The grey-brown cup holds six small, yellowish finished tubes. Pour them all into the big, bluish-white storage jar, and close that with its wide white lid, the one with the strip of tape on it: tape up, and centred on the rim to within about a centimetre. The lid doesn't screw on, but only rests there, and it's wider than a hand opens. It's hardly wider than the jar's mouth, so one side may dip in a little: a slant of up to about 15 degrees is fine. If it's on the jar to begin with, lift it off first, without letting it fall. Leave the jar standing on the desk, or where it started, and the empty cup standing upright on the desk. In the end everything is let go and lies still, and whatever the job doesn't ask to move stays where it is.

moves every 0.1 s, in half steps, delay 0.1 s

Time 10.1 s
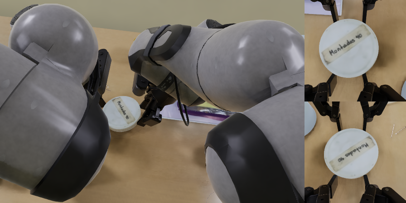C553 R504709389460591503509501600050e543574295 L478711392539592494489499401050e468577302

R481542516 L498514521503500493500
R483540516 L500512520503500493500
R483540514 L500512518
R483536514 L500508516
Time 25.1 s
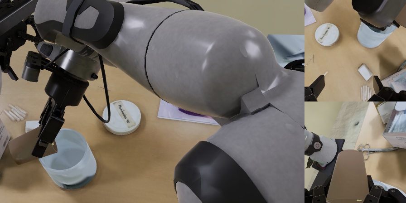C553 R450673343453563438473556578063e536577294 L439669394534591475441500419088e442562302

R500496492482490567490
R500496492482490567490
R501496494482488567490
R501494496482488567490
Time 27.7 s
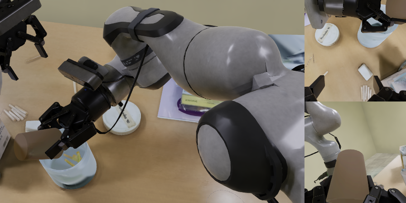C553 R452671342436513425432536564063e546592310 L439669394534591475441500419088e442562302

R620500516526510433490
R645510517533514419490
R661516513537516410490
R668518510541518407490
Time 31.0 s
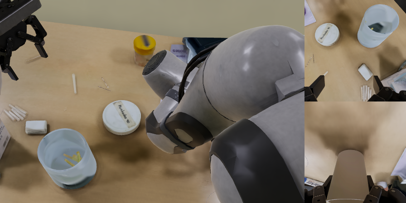C553 R569705363566573485522501598063e543570291 L439669394534591475441500419088e442562302

R500506498
R499506496
R501504496
R501504496
R501504496
R501504496
R501504496
R501504496500500502526
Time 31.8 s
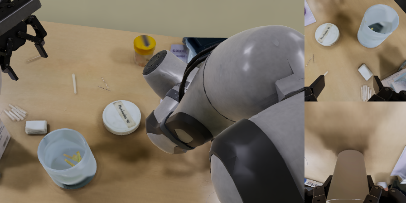C553 R569705363566574485522500598063e543570291 L439669394534591475441500419088e442562302

R501504496500500502526
R501504496500500502526
R503500493500502500518
R503494497500502498509
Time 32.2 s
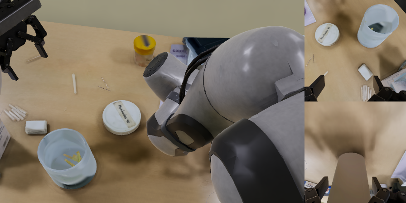C553 R568706362565574486521500598089e543570291 L439669394534591475441500419088e442562302

R500492502
R500492502
R500492502
R500492502
R498492500
R498492500
R500492500
R498488498
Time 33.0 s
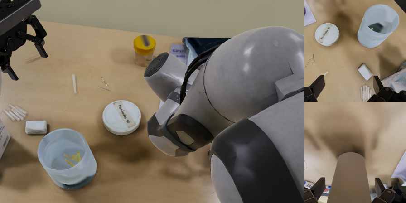C553 R569706363565574486522500598089e543570291 L439669394534591475441500419088e442562302

R494484499
R476454501 L508506500500498500500
R460424505 L514512499500494500500
R448412505499498504500 L545538498500482500500
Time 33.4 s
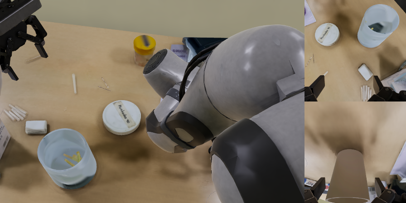C553 R568702364566573485523499597089e544569290 L439670394534591475441500419088e442562302

R442414505499498506500 L571560498500472500500
R429448512499496525500 L608588498500458498500
R416484517501494541500 L630606496500450498500e536508494
R387514533504492563500 L636618496500444498500e543514499
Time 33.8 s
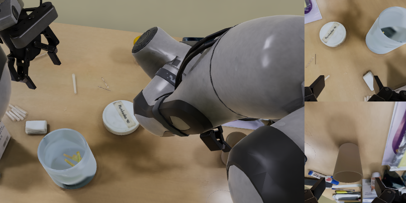C553 R558691367561578487523498597089e546565286 L452680394537591481456499410088e446563301

R364532551508488582500 L634622495500442498500
R348536564513488595500 L612606496500446498500
R345534569514488599500 L590590498500454498500
R345532569516488601500 L556560504500466498500
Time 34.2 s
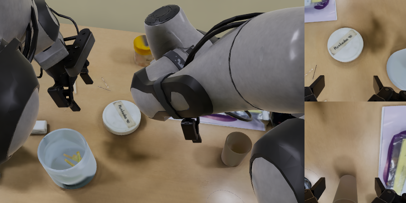C553 R536696376523597493519502598089e551564287 L472697392540591491480500402088e452565301

R345532567518486598500 L528534508500478498500
R358534562520488590500 L507514513502486498500
R374538561518490580500 L499504513502490498500
R410538547515492556500 L498500511502492498500
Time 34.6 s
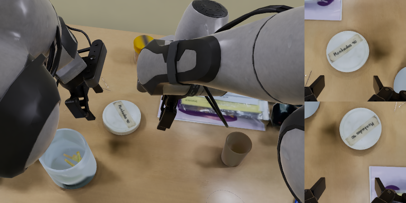C553 R513698384474597500513503599089e558565292 L476702392540591494487499401088e455567301

R441532540513494538500 L498500509501494496500
R466524532509496521500 L500500508501494496500
R479518523507498511500 L500500508
R488514519506498507500 L497502507
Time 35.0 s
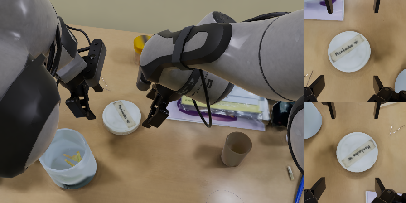C553 R507701387460592502511503599089e562569297 L476701392541591495489500401088e455567301

R491514514507498505500 L495502505
R494514511505498503500 L495504503
R498516511505500503500 L497504503
R498516511
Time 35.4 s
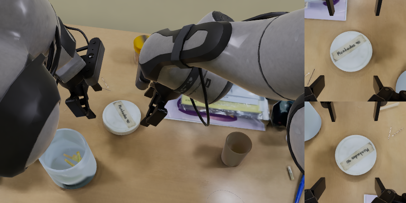C553 R506701388459591503511501599089e562569298 L475701393542591496491500400088e455568302

R500512508
R499506504
hold
R498496500
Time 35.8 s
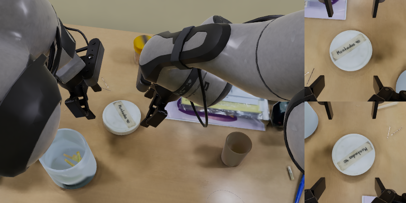C553 R506703389458591504511500599089e562571299 L475702393542591496490500400088e456568302

R500496500
hold
hold
hold
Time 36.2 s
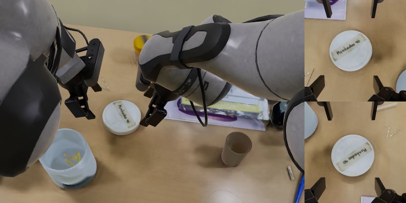C553 R506702390458591504511500599089e562571299 L475702393542591496490500401088e456568302

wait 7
R494502499 L512504499
R488508501 L524508499
R486528501 L526528498
R484546503 L526546496
R487564505 L518562498
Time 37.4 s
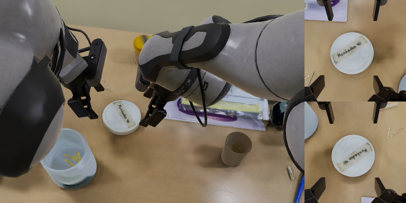C553 R505704389458591504511501599089e562572300 L478704393543590496490500401088e457570303

R487574507 L508570500
R488564511 L501558506
R489548513 L498542509
R489528515 L498522511
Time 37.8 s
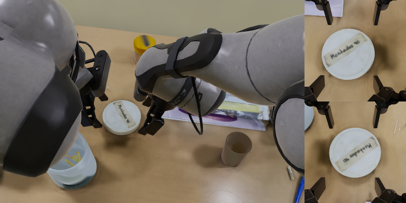C553 R505713388459591503511501599089e561575303 L479713392543590494489498401088e460574306

R489512515 L500508510
R489506515 L502500508
R490504512 L503498505
R492506510
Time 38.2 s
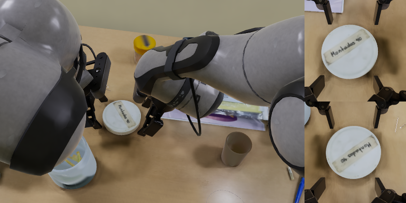C553 R504713389458591504511501599089e561577304 L479714393542591495489499401088e461575307

R495508505
R497508503
R498504500 L500496498
L499496496
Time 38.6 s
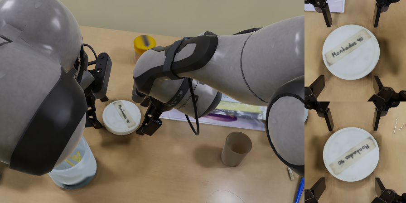C553 R504715390458591504511500599089e561578305 L479714393542591496489500401088e461575307

L499496496
L499496496
L501496496
L501496496
L501496496
L499498496
L499500494
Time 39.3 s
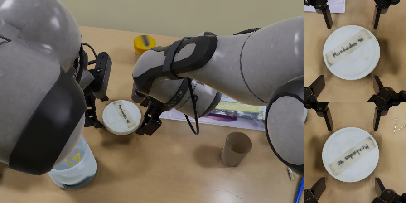C553 R504715390458591504511500599089e561578305 L479714394542591496490500401088e461575307

L499500494
L499500496
hold
hold
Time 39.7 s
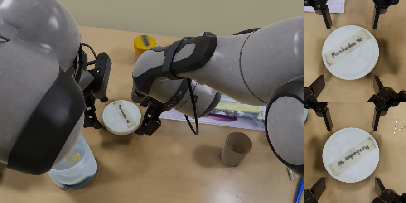C553 R503715390458591504511500599089e560578305 L479714393542591496490500401088e460575307

hold
R504498499500500500462 L498500500500502502462
R504498499500500500462 L498500500500502502462
R504498499500500500465 L498500500500500502464
R504498499500500500475 L500500498498500502475
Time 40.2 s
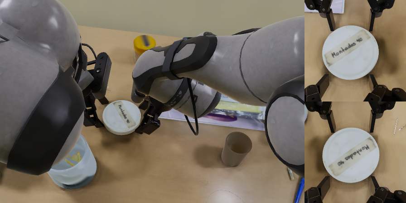C553 R503715390458591504511500599065e560578305 L479714393542591496489500401065e460575307

R504498499500500500485 L500500498498500500485
R497498495500498500495 L505500497498502500495
R492498493 L509500494
R492498493 L509500494
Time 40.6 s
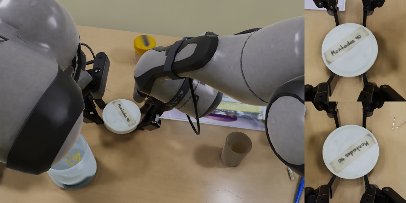C553 R505715391459591505511500599050e561578305 L478714394541591496490501401050e460575307

R492498493 L509500496
R492498493 L509500496
R492498493 L509500496
R493498495 L509500496
R491498496 L510498498
R491490498 L508492498
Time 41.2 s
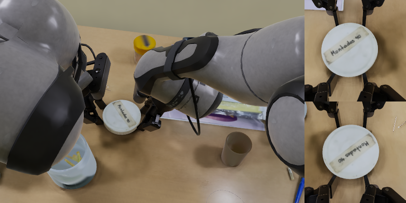C553 R505715390459591505511500599050e561577305 L478714393541591496489500401050e460575307

R491482498 L508484500
R491450498 L508450498
R491418498 L508416498
R480378482 L498374482
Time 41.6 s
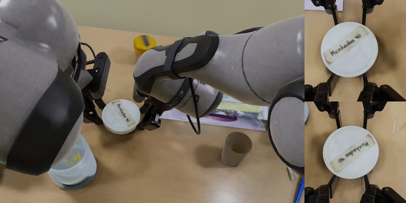C553 R504711391458591506510498599050e561574302 L477711393540592495487500401050e459572304

R469352464 L488344464499496494500
R447338428 L464326428498496492500
R428334397493502497500 L444320398498494490500
R414348372493502495500 L431330372498494490500e278378349
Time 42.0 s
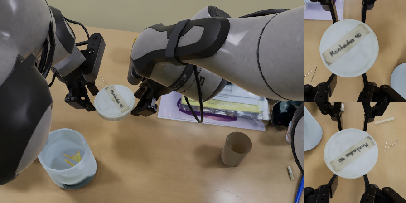C553 R497688386456590506510498600050e561564291 L470690389536593495486500401050e448561294

R411364360495502495500 L428340358499492486500
R415404359495504495500 L430372362503492485500
R423438367495504495500 L436396371508492482500
R444474394494506493500 L455424397510492481500
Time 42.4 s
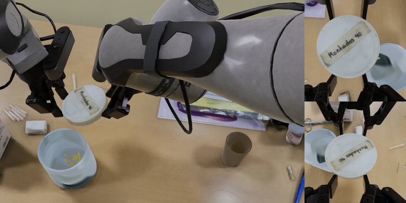C553 R481669367456590505508498600050e560554274 L455674369535593489486494401050e422549276

R459498419495506495500 L470450423511490485500
R480518455497506495500 L493474459511490487500
R494528483499506496500 L507492484510490492500
R500534500500508498500 L515508503507492496500
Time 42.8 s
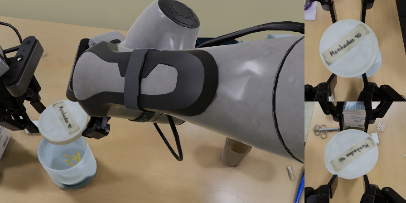C553 R476668355458590503507500600050e559552267 L449670358541591492486497401050e404549262

R498538509500508498500 L515520511506492499500
R495530513500508500500 L512516516506492499500
R492522518500506500500 L511512520506492499500
R490514521500506500500 L507506521504492499500
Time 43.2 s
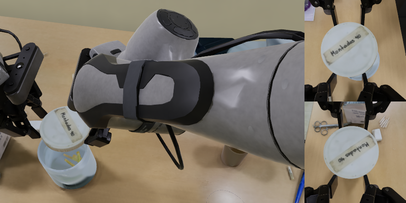C553 R477672354459591503508500600050e559552267 L450672356541591492486498401050e403549261

R490508521500506502500 L507504523503492497500
R490506521500506502500 L507504523503492497500
R490506521500506502500 L507504523503492497500
R490506519 L507502521504494499500
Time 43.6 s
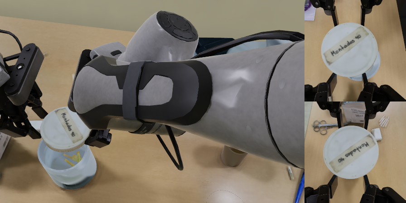C553 R477673354459591504509499600050e559552268 L450672357541591493488498401050e403549261

R489504515 L507502515
R488502511 L507498511
R490498508 L508496507
R489496507 L508494507
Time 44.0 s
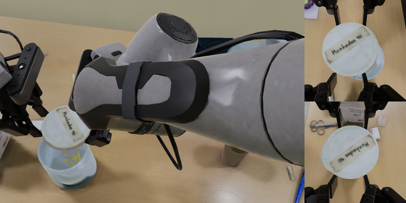C553 R477674355459591504510500600050e558553269 L450673359541591495489499401050e404549262

R489494507 L508494507
R489494507 L510494506
R489494507 L509494504
R489494507 L509494504
R489494507 L509494504
R489494507 L509494504
R489494507 L509494504
R488496501 L506494501
R485496497 L505494495
R480502482 L498500480
R472508467 L492506465
R471518461 L489516459
R471526461 L489520461
R477530472 L495522470
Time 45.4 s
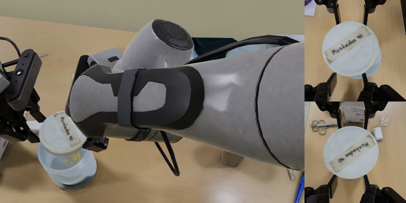C553 R475676352459591504510500600050e557553269 L448677355540591494490498400050e403549262

R482532482 L502522481505502497500
R485530489 L504520489503502495500
R489528494 L507520492
R489520498 L509514496
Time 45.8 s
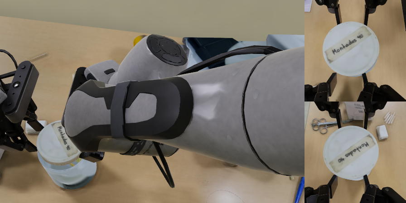C553 R474681350459591504511501599050e556554271 L447681353541591495491499400050e403549262

R490512500 L509510496
R490504500 L510506498
R490498500 L509502496
R490496500 L509498496
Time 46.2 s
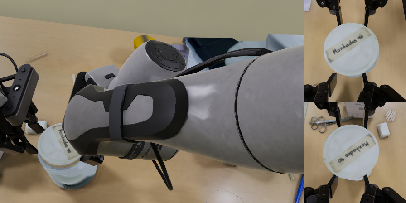C553 R474683349459591504512501599050e556554272 L447682353541591495491499400050e404549263

R490494500 L509498496
R490494500 L509498496
R490496500 L509498496
R490496500 L509498496
